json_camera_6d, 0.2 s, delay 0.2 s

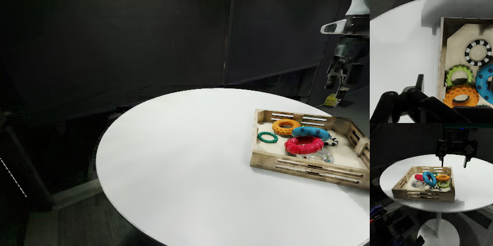R 478 -95 573, 0 87 49, -33 46 -82, 88. Camera 357, -4 -87 -49
{"arm": {"position": [0.478, -0.095, 0.573], "rotation": [0.943, 0.158, -0.292, -0.332, 0.459, -0.824], "gripper": 0.088}}

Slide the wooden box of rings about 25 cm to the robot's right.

{"arm": {"position": [0.485, -0.093, 0.578], "rotation": [0.943, 0.133, -0.306, -0.331, 0.478, -0.814], "gripper": 0.088}}
